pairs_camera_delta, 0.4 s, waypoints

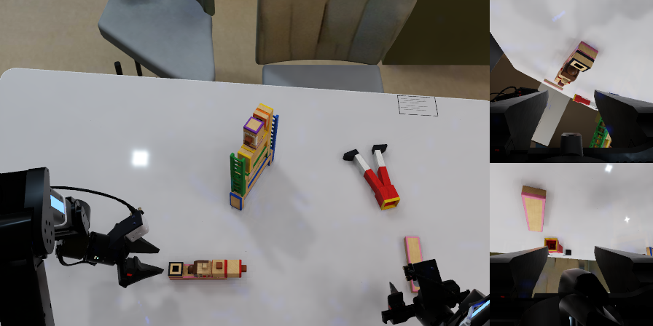R 329 247 942, -15 -30 94, -97 20 -9, 60. L -187 204 967, 82 29 48, -28 -53 80, 59. Camera 1023, 1 -50 -86

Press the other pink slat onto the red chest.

R: position x=+48 y=+16 z=+34 rotation rx=-3.5 ry=+6.6 rz=+14.6 grip=-1 | L: position x=-3 y=+6 z=+7 rotation rx=+26.0 ry=+11.1 rz=+11.7 grip=+1
